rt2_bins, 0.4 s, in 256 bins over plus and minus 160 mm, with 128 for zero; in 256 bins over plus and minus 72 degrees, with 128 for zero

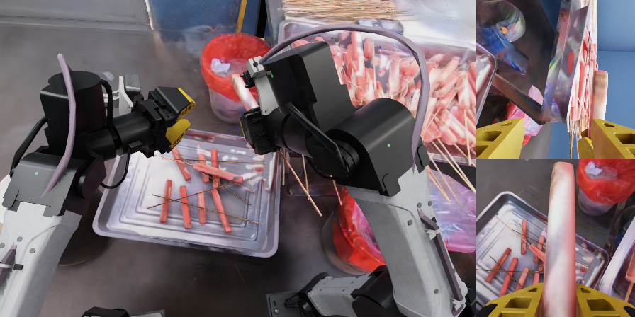R 286 -96 590, 66 21 -72, 31 -95 0, 17. L 323 26 575, 51 -80 -32, 13 -29 95, 46. Camera -3 4 996, 47 -12 -87, -14 -99 6

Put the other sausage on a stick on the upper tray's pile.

0 150 62 131 129 125 101 213 131 131 57 177 115 96 130
